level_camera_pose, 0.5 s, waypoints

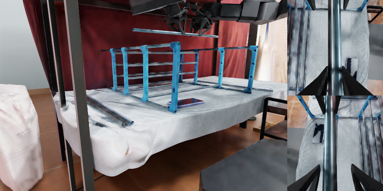R 279 -113 966, -47 82 -34, -59 0 81, 55. L 184 -113 884, 43 85 30, 59 -1 -81, 23. Camera 210, 0 22 97, 100 1 0
R570472491453582466441500581055 L546472471543585530559499419023

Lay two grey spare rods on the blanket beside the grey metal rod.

R571473491454581465440500580012 L545472471543585531560499420000
